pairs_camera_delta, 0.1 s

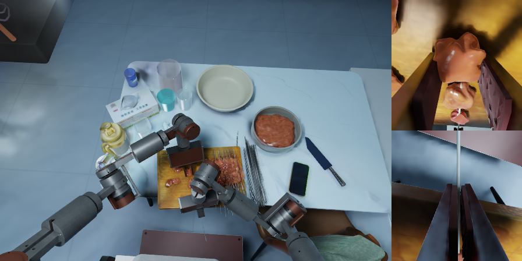R 11 333 1203, 0 48 88, -97 22 -12, 2. L -32 191 1276, 10 77 63, 97 -23 12, 24. Camera 1258, 0 -47 -88

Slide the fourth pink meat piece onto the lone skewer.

R: position x=+0 y=+0 z=+0 grip=-2 | L: position x=+0 y=+1 z=+3 rotation rx=+0.0 ry=+0.2 rz=+0.5 grip=-4
